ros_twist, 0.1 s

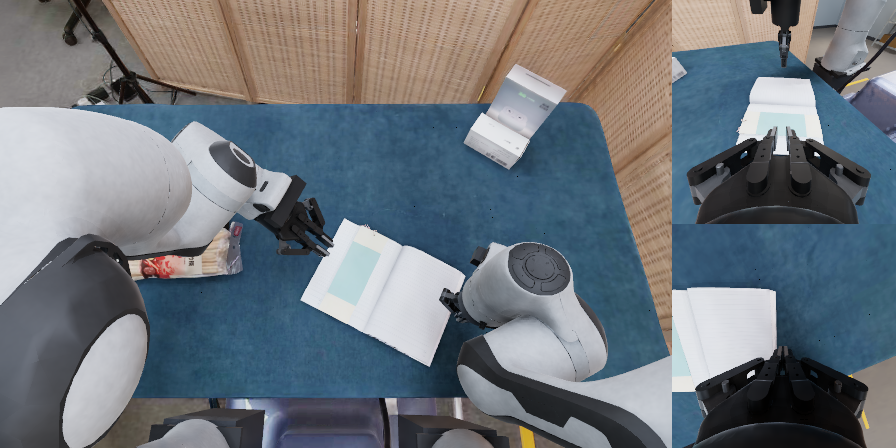R 273 -257 63, -1 -3 -100, -43 -90 3, 1. L 398 23 99, -31 -69 -65, -92 40 2, 15. Camera 146 -12 837, 38 1 -93, 3 -100 0

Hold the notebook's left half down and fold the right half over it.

right_twist: {linear: {x: 0.004, y: 0.001, z: -0.061}, angular: {x: -0.04, y: 0.01, z: 0.02}}
right_gripper: {position: 0.000}
left_twist: {linear: {x: 0.001, y: 0.000, z: -0.074}, angular: {x: -0.13, y: 0.01, z: -0.05}}
left_gripper: {position: 0.015}
